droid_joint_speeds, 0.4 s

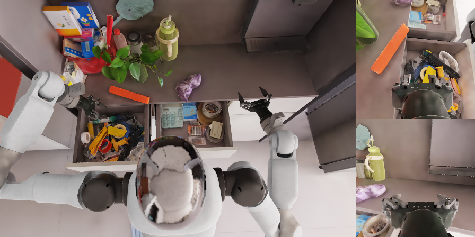R joints -104 58 71 132 42 -33 -21, 426 -360 102, 94 22 -27, 23 -97 0, 102. L joints 138 3 -102 -106 -28 26 83, 363 308 51, 0 -43 -90, -100 -8 4, 51. Camera -42 -12 1036, 34 -1 -94, -5 -100 0

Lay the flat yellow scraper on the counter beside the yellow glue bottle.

[0.00, 0.00, 0.00, 0.00, 0.00, 0.00, 0.00, 0.00, -0.01, 0.10, 0.05, -0.35, 0.51, 0.04, 0.10, 0.50]
